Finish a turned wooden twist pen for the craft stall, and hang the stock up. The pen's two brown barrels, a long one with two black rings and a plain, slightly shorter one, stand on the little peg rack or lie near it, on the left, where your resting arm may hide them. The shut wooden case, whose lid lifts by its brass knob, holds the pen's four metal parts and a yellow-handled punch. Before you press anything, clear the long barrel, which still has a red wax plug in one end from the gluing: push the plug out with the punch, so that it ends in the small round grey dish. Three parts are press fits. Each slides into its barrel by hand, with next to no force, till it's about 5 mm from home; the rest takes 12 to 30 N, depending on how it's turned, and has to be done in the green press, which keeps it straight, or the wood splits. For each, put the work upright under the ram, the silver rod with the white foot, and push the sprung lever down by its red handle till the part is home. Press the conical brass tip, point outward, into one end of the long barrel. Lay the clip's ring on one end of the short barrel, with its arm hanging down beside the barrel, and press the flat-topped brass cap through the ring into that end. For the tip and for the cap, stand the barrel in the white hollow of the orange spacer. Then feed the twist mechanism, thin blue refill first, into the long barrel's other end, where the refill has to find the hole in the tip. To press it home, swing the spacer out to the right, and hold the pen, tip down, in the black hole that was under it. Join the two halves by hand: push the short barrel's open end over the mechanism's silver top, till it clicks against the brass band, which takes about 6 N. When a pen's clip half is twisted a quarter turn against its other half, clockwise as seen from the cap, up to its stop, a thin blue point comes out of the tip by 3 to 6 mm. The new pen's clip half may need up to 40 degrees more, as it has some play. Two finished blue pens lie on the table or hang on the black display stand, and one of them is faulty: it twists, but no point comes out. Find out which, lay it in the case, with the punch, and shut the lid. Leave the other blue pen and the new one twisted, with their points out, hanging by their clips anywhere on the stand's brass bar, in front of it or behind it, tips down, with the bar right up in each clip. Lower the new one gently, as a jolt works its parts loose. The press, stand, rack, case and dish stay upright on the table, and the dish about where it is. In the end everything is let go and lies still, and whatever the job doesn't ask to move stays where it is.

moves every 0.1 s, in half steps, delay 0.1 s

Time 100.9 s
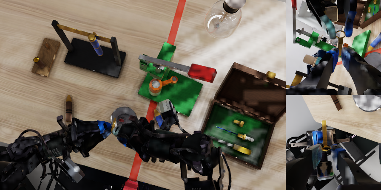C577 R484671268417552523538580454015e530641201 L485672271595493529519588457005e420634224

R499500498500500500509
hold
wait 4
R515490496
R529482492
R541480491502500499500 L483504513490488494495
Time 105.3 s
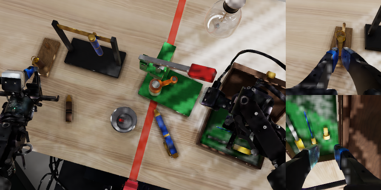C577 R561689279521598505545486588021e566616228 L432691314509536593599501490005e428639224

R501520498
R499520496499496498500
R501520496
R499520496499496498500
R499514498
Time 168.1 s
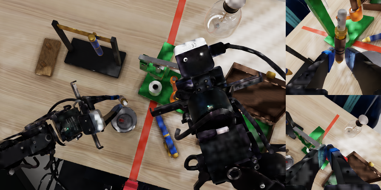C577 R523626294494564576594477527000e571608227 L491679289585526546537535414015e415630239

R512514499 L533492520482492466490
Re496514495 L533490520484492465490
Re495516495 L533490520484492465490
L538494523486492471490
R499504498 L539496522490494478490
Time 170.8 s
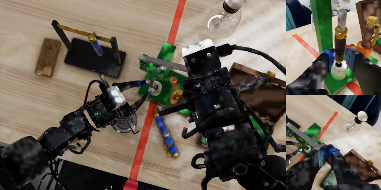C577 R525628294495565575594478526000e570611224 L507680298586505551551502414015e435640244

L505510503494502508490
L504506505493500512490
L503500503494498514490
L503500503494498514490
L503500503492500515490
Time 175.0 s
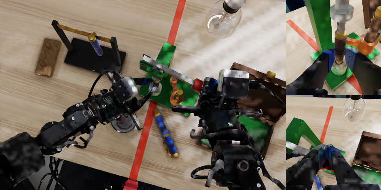C577 R534650294496557582599514495000e560628202 L510683299583528548550502413015e432639245

R493546475481500505500
R493546475480498503500
R493546475480498503500
R493518475479490493500
R495490474481482483500
R490464480487476475500
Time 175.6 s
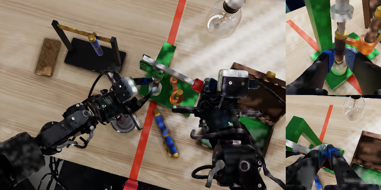C577 R534650293496561579599511497000e561627203 L510683299583528548550502413015e432639245

R488442495498474471500
R481428507505474472500e509492541
R476428511503476472500e502496553
R467426517504476476500
R462426521508476475500
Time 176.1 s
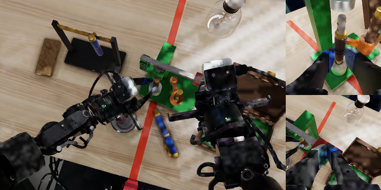C577 R530638291496566575598487517000e565623212 L510683299583528548550502413015e433639245

R471440516506484484500 L495498497506500490490
R479452512505492495500 L492496494511500478490
R511460503505494496519e525464508 L491496490512500476490
R534460497509492495519e541452474 L492496488512500476490
R564460492511494489531 L494490487512502476490
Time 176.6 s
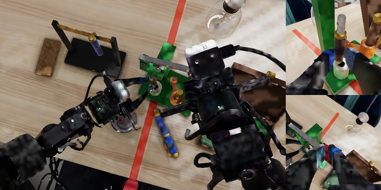C577 R526626293492565576594479528010e566619221 L508680300585510551551502414015e434639244

R568458491512492490519 L493490490512502476490
R574484481509500493510 L498494494506502486490
R578508476508510498500 L506500498
R559524473502510499500 L508498498
R532550474498516501500 L490496488501502498490
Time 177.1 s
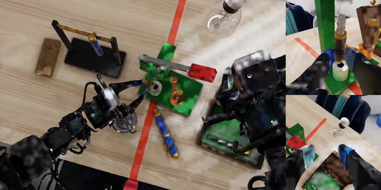C577 R542620291493556583592472526035e574608204 L506679298586497552552501414015e437640244

R510570476498522507500 L474494480
R497578476495520512500 L464498477501500498490
R493582475494520514500 L456498471499500504490
R494582477496522514500 L453492467496502507490
R492578479496522514500 L452490470496502507490
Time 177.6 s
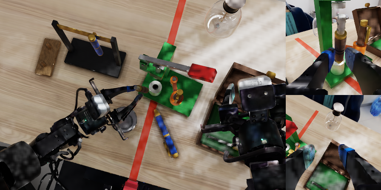C577 R545634287505555584597477509035e572609197 L500677293586496550550501414015e431639241

R494578479496522514500e465554481 L454490469494502514490
R497580480497524513500e456560475 L458486468489502520490
R498578478496524514500 L460482468489502520490
R488576480496522514500 L460484468489502520490
R479578483496522514500e434560479 L459484466487502520490
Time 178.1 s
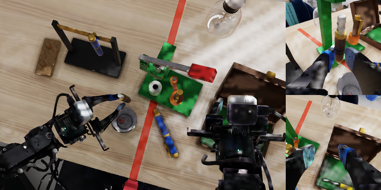C577 R545651283516556581599486490035e564621193 L491673287586511549550501413015e416631236

R475576484496520514500e423562478 L460484468489504520490
R454560492494514516500 L462484467489504520490
R438542503493508512500 L462484467489502522490
R428530510493504512500 L462482467489504520490
R432520517496500509500e428540516 L477490477491504513490
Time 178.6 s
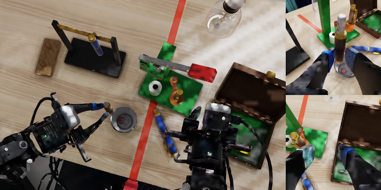C577 R534666281520562576597496478035e548633192 L481669280583531546549500413015e404619234

R438512517498498507500e426536508 L489498491498502507490
R449512510496502509500 L499502496
R458512507496500507500
R465510508495498505500
R481502507e453510496
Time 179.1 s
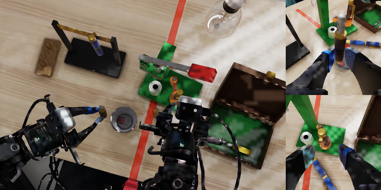C577 R522668284516565574598500479035e536639195 L479669279582534545548500412015e402615234

R493506510e450508491
R500514506
R500518508
R501512510
R499512513e480504503
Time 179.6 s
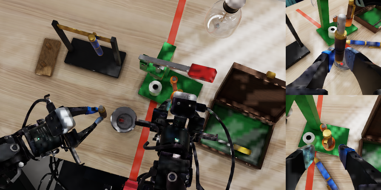C577 R521670286516565574598500479035e530640195 L479669279582534545548500412015e402615234

R502510514e480504503
R500508508
R501504504
hold
hold
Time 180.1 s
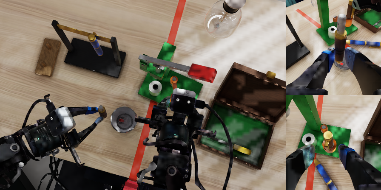C577 R521672288516565574598500479035e528641196 L479669279582534545548500412015e402615234

hold
R503510510502500501500
R505518517
R507520517
R504514515
R503512512
R503510510
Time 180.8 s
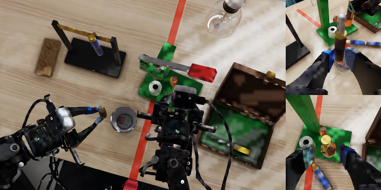C577 R522676291516565575598501479035e527641198 L479669279582534545548500412015e402615234

R503510512502502499500
R501510512
R501512510
R502506506
R503500503
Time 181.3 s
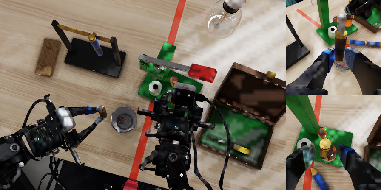C577 R523679293516564575598501478035e527642200 L479669279582534545548500412015e402615234

R501498502500500500465
R501498502500500500465
R501498502500500500478
R501500502500500500485
R501498502500500500485
